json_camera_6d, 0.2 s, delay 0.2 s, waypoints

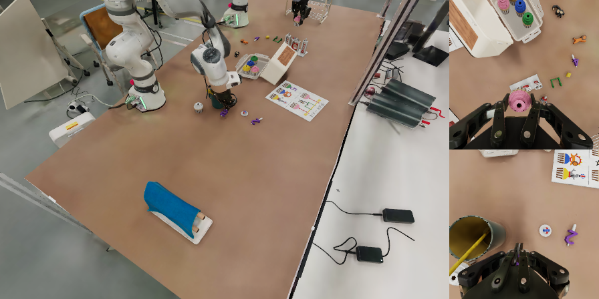R 16 -220 1163, 19 40 90, 84 41 -36, 7. L 445 -779 1354, 4 59 81, -46 -70 54, 52. Camera 858, -3 -59 -81
{"right": {"position": [0.016, -0.220, 1.163], "rotation": [0.512, -0.820, 0.254, 0.836, 0.410, -0.364], "gripper": 0.007}, "left": {"position": [0.445, -0.779, 1.354], "rotation": [-0.886, 0.392, -0.247, -0.462, -0.705, 0.539], "gripper": 0.052}}

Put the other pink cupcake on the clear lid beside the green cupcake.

{"right": {"position": [0.012, -0.222, 1.164], "rotation": [0.512, -0.818, 0.262, 0.842, 0.419, -0.339], "gripper": 0.000}, "left": {"position": [0.392, -0.756, 1.325], "rotation": [-0.932, 0.306, -0.193, -0.361, -0.747, 0.558], "gripper": 0.052}}
